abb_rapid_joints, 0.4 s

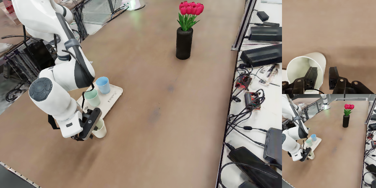R joints -28 30 -16 -106 17 128 -53, 457 -397 71, -1 15 -99, 0 -99 -15, 23. Camera 889 -612 735, -35 56 -75, 91 41 -12
MoveAbsJ [-28.3,30.4,-16.0,-106.4,16.6,128.0,-53.2], vmax, fine, tool0;
g_MoveTo 23.3;

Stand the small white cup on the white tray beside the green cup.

MoveAbsJ [-28.6,30.6,-15.7,-106.5,17.0,128.4,-53.6], vmax, fine, tool0;
g_MoveTo 0.1;
